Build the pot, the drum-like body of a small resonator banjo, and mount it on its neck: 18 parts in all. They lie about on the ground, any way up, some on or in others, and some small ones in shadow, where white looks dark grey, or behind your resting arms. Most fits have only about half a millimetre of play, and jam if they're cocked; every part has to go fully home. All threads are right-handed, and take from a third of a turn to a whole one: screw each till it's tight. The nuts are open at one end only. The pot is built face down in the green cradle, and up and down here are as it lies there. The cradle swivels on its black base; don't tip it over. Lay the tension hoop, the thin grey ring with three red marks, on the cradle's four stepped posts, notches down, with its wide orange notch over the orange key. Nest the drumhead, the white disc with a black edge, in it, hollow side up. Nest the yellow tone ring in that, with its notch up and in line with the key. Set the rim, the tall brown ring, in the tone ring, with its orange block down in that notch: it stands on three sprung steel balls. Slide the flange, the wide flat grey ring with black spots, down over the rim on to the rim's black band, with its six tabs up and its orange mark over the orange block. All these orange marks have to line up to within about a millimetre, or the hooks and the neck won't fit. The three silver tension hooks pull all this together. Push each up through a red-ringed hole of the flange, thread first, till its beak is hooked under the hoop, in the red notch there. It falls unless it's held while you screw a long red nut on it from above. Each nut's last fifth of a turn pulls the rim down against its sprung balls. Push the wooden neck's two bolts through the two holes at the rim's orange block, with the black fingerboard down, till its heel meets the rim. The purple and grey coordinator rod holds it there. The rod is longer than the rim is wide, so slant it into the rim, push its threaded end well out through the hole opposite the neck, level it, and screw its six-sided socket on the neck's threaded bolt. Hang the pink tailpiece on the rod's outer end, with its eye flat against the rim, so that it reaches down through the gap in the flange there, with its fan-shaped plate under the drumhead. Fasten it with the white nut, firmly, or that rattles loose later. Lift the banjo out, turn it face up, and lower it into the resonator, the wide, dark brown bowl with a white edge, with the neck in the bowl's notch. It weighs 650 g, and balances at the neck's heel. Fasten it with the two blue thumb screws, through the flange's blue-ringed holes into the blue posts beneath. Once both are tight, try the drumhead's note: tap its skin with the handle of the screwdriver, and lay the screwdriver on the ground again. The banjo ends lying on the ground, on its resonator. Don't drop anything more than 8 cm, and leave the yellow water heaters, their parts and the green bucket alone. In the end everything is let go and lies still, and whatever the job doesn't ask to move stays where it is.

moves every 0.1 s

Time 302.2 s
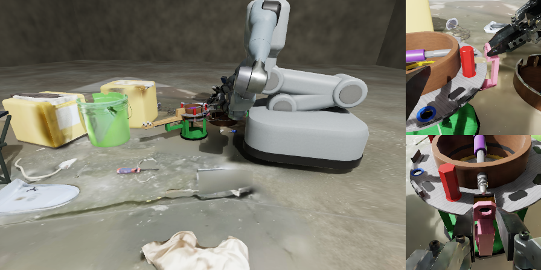C524 R507603612432549446438502579022e616506688 L515594591455517588589500545100e549531449

R493498496
R493499495
R494499495
R496499497
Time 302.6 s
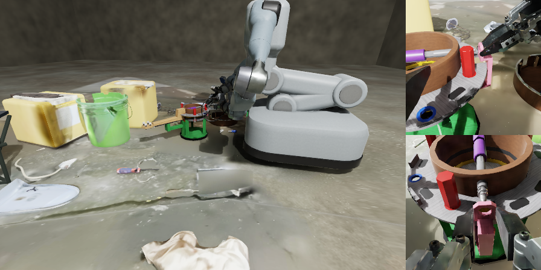C524 R504602610432549445438502579022e616508687 L515594591455517588589500545100e549531449

hold
hold
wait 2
R499500498
R497499497
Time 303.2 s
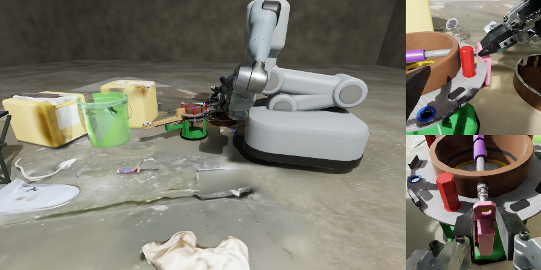C524 R504602610432549445438502579022e616508687 L515594591455517588589500545100e549531449

R496499496
R495498496
R497499497
R498499498
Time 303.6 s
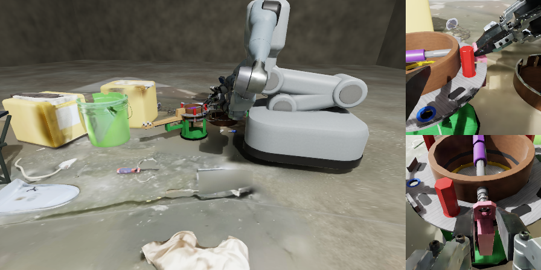C524 R503602609432549446438502579022e615509686 L515594591455517588589500545100e549531449

hold
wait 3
R499499499
R497500497
R496499496
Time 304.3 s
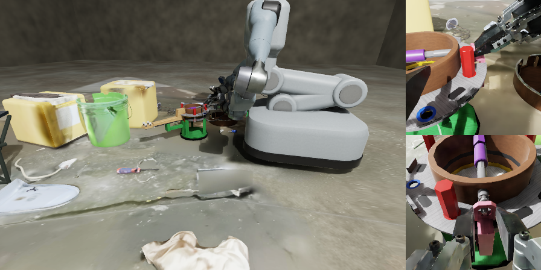C524 R502602608432549445438502579022e615510686 L515594591455517588589500545100e549531449

R495499496
R497500498
hold
hold
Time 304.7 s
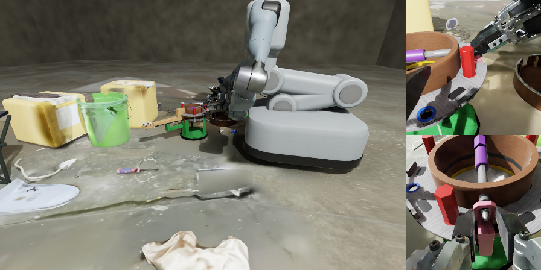C524 R501602607432549445438502579022e615511685 L515594591455517588589500545100e549531449

hold
R498500499
R497500498
R496500497
R496500497
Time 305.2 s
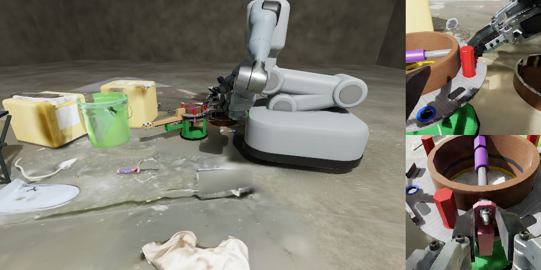C524 R500602606432549445438502579022e614512685 L515594591455517588589500545100e549531449

R495500497
R495500497
R497500498
R499499499
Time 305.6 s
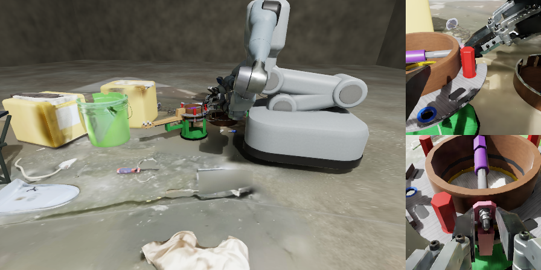C524 R499603606432549446438502579022e614513685 L515594591455517588589500545100e549531449

R499498499
R499498499
R498498499
R499498499
R499498499
R499498499
R499498499
R499498499
R499498499
R499498499
R499498499
R499498499500500501514
R499498499500500501510
R499499499500500500508
hold
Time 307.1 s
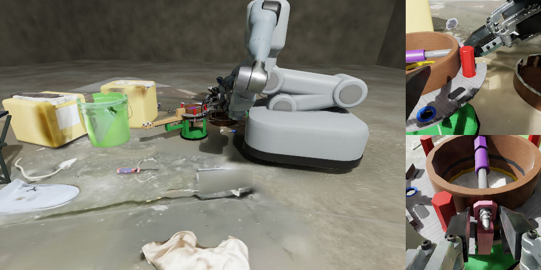C524 R499602606432549445438502579031e614513685 L515594591455517588589500545100e549531449

hold
R499499499
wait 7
R508492507
R517486513
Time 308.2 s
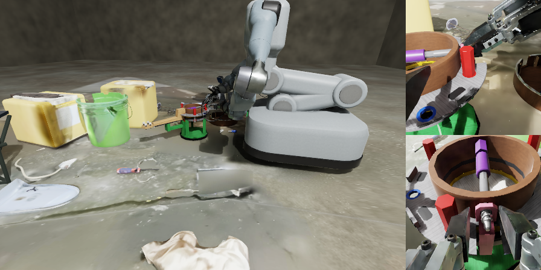C524 R500600607432549445438502579031e614511686 L515594591455517588589500545100e549531449

R527494518502499499500
R531503517502498498500
R531516512503497497508
R528527508504497496508
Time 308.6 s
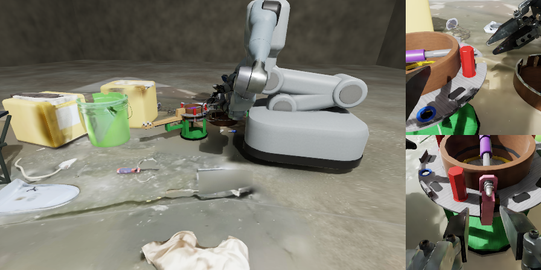C524 R510602612434551445436501577034e616502689 L515594591455517588589500545100e549531449

R527531505504496495506
R526532505504496495508
R525532505505496496507
R526533505505497495505
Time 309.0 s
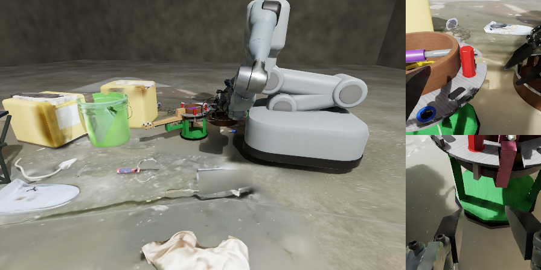C524 R519613613440558445432500573044e617504688 L515594591455517588589500545100e549531449

R526533505505497495507
R526534504505496495506e507510492
R527534504504496495505e507512492
R525533506504497495507
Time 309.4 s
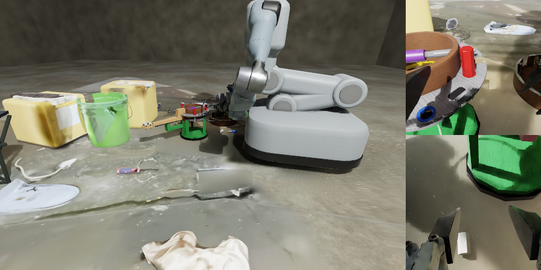C524 R529625613447564445428500570051e619508686 L515594591455517588589500545100e549531449

R523531507504497496506
R521526505504497496505
R517521505503497497500
R510513504502498498500
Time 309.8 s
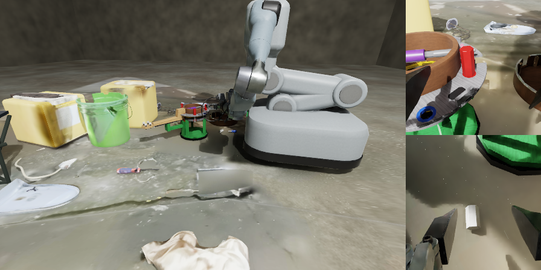C524 R535634614451568446426500567056e619511684 L515594591455517588589500545100e549531449

R509511504
R509511503502499499500
R510512503502499498500
R509510503
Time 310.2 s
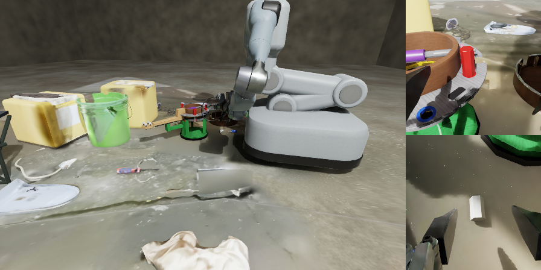C524 R537637614452570446425500566056e620512683 L515594591455517588589500545100e549531449

R508509504502499499500
R507508504502498499500
R507508503
R507508503501499498500
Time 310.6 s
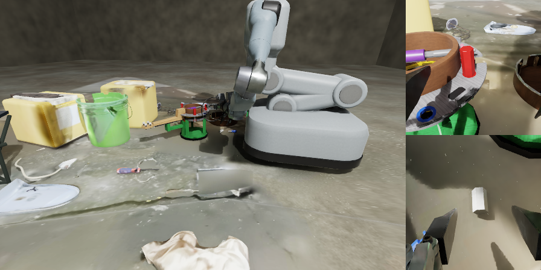C524 R539640615454571446424500565056e620513683 L515594591455517588589500545100e549531449

R506506503
R503504503
R502502503
R503502503
R503502503
R503502503
R503502503
R503502503
R503501502
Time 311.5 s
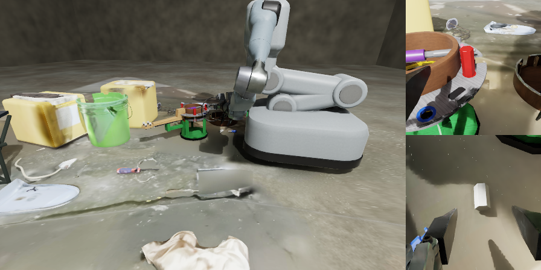C524 R540641615455571447424501565056e619513683 L515594591455517588589500545100e549531449

R502501502
hold
hold
hold
R496509495500500500480
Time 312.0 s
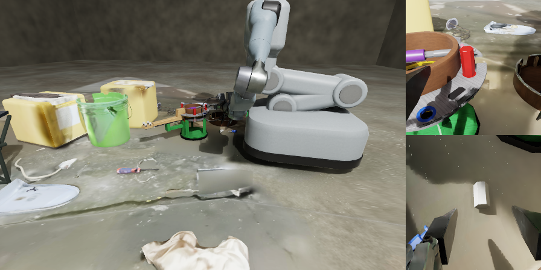C524 R540641615455572447424501565054e619514682 L515594591455517588589500545100e549531449

R491518489500500499480
R489519486500500499485
R489516490
R491513493
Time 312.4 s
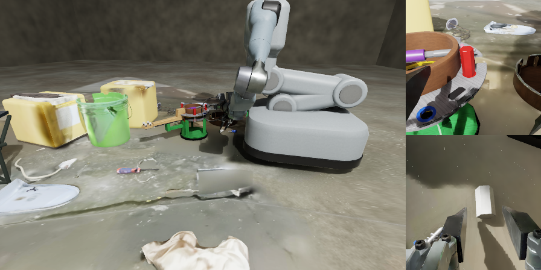C524 R537648610456572447424502565037e618521678 L515594591455517588589500545100e549531449

R492511493
R495506496500500500463
R498502499500500500463
R500501501501500500474
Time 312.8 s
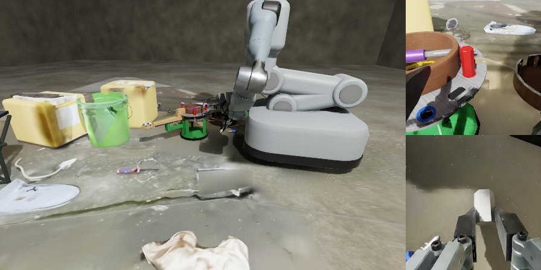C524 R535650609456572447424502565020e617524676 L515594591455517588589500545100e549531449

R500500500500500500481
R499500500500500500481
R499500500500500500481
R500494501
R500488501
R499482500
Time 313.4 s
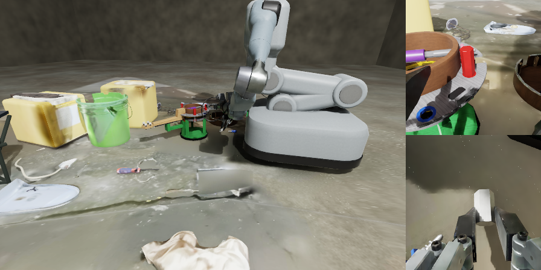C524 R536647609457573447424502564020e617521678 L515594591455517588589500545100e549531449

R498479499
R498475499
R498473499
R498482499
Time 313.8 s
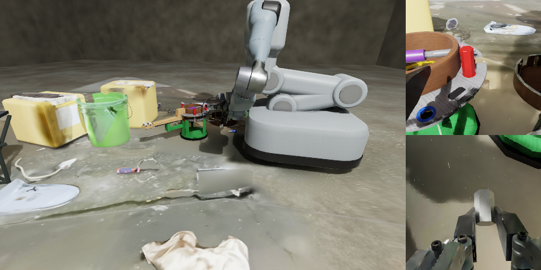C524 R536639609456572447424502565020e618516681 L515594591455517588589500545100e549531449

R498492499
hold
Re504501497
Re504502497
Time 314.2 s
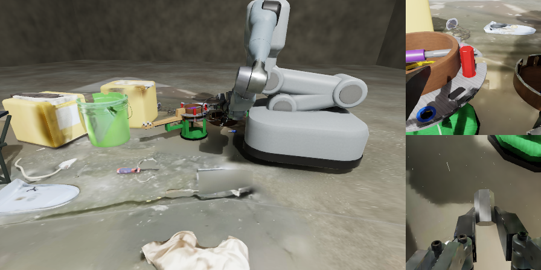C524 R536638609456572447424501565020e619515682 L515594591455517588589500545100e549531449

hold
hold
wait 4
R493488503505502505490
R486475507511503510490
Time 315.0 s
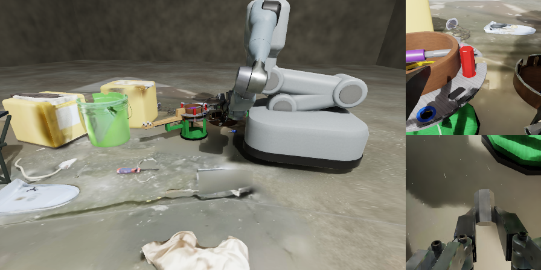C524 R533635611452573452425494566020e620514682 L515594591455517588589500545100e549531449

R481460508515505514490
R477452509517506517490
R476448507517505518490
R477448508518506518490
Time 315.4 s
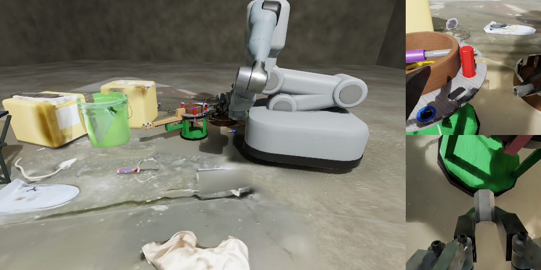C524 R525620616434569472434464566020e624507684 L515594591455517588589500545100e549531449

R476449508518506518490e514501493
R476451506517506517490
R476469498510504511490
R476486488504502506490
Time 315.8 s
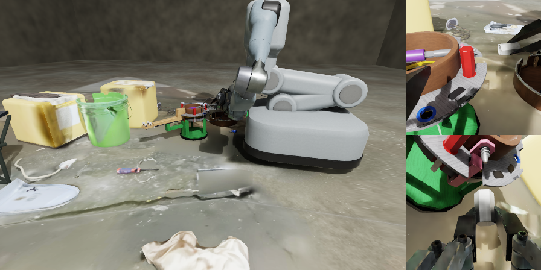C524 R515602618418557492450436559020e628510681 L515594591455517588589500545100e549531449

R479497486502501503490
R483501487
R491502494
R497501499
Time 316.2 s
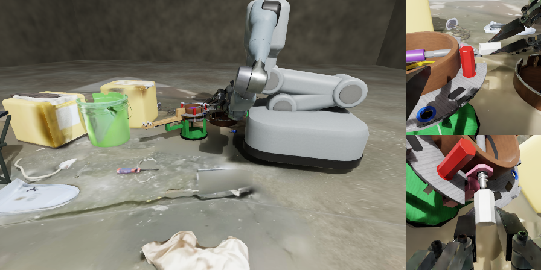C524 R508601614416555494453434559020e627518676 L515594591455517588589500545100e549531449

hold
hold
hold
hold
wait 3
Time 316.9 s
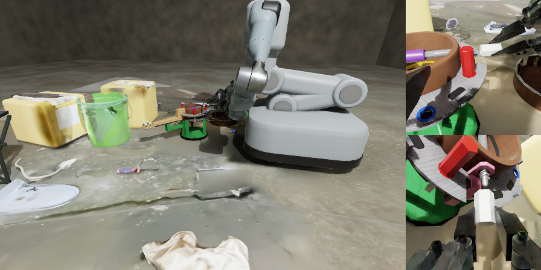C524 R508602614417555494453434558020e627518676 L515594591455517588589500545100e548530449

R497499499 L492495508494507501485
R495499498 L483490515489514502485
R494499497 L468479520486519505481
R495500497 L464478521484522506489
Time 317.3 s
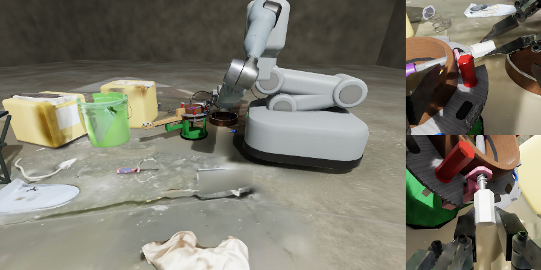C524 R507601613416554494453434558020e626519676 L510592597475533591597508523082e538525449

R495500496 L458480513484523507494
R496500496 L457486503483523507500
R498500497 L453495490482522507494
L451499483482522506494e461480517
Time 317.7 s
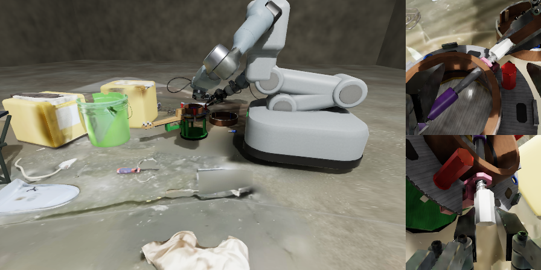C524 R505601612416554494453434558020e625520675 L497589596504554584598515485075e520516453

L450503479481522506492e461482523
L449504479482521506495
L448504479482522506493
Re505501496 L450506477481522506495
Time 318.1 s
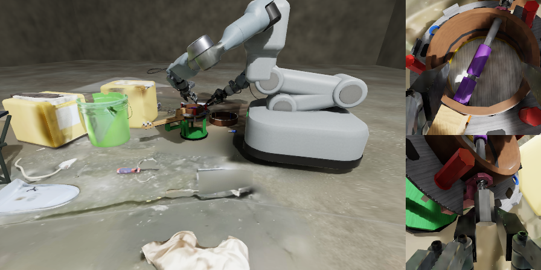C524 R505601612416555494453434558020e626520675 L481591588525575561585513449067e504508466

Re506501496 L449505477481521506494
L450505477481521506500
L455505479483519505495
L460504481485517505500
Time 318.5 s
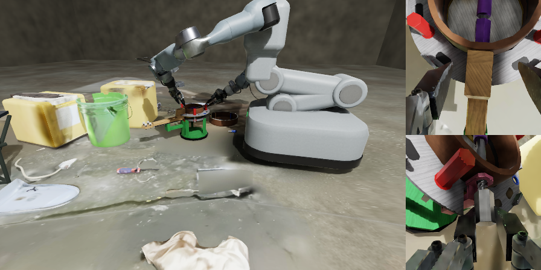C524 R505601612417555494453434558020e627521674 L465593579535588532564502423062e491501485

L475503487491508503500
L488501496
L497501497
L500501498
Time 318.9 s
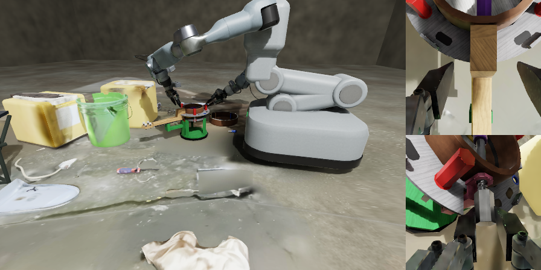C524 R505601612417555494453434558020e627521674 L461593577534591525561499421060e489499491

hold
hold
R499500500
R499501499
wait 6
R498500499
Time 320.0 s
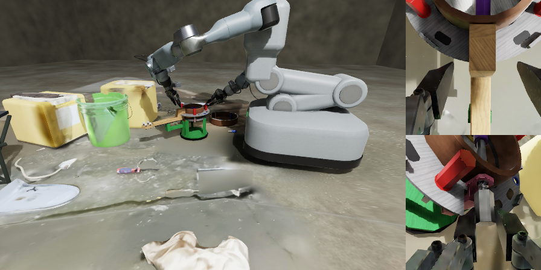C524 R505602612416555494453434558020e627521673 L461593577534590525561499421060e489499491

R497500498
R497500498
R497500498
R498500499
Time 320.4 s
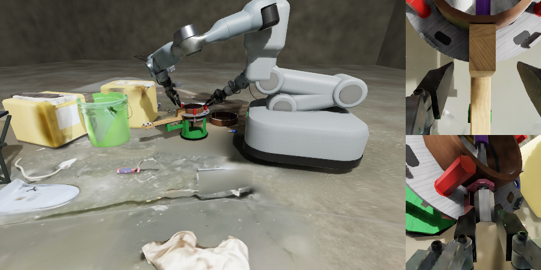C524 R504601611416555494453434558020e626522673 L461593577534590525561499421060e489499491

hold
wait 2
R499500500 L503508503501500500494
L506515505501500500494
L505513503500501500495
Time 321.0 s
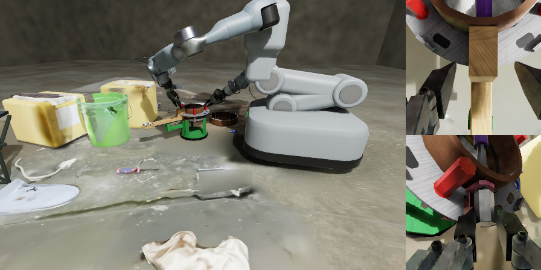C524 R504602610416555494453434558020e626523673 L462597578534590526561500421055e489500491

R499500499 L504511503e497497507
L502511503e497495507
L503512501
L502508502
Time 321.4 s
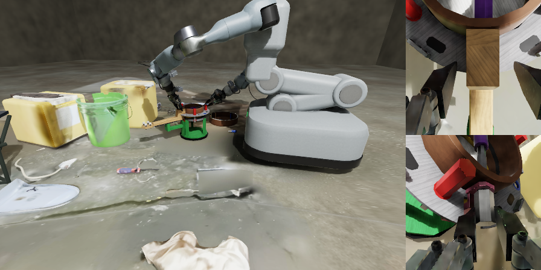C524 R503601610416555494453434558020e626523672 L464601579534590526561500421054e489500493

L502507503
L501507502
Re506501495 L502507502
Re506501495 L502507502e498496506
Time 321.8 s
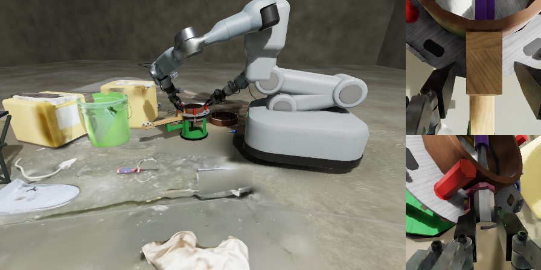C524 R503602610416555494453434558020e627523672 L465603580534590526561500421054e489501494

L502506502e497495506
L499503500499500500460
L498500501500500500460
L498499501500500500460
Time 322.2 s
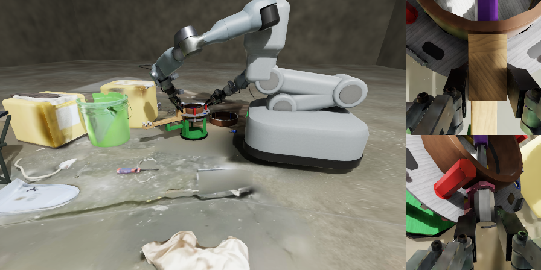C524 R503602610416555494453434558020e627523671 L465605580535590526561500421030e488500495

L499499500500500500471
L499500500500500500470
L499500500500500500470
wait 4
R500500500493500495490
R500499499487499490490
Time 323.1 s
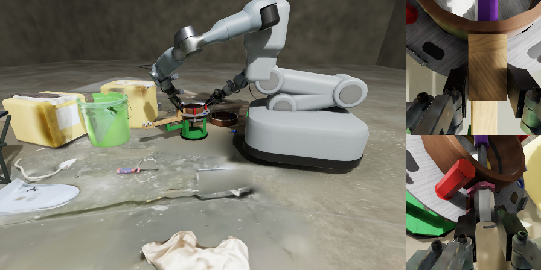C524 R504602610419558490449441563020e627522672 L465605580535590526561499421030e488500495

R499497500485499489490
R499497501484499489490
R498497501484500489490
R498498501485500489490
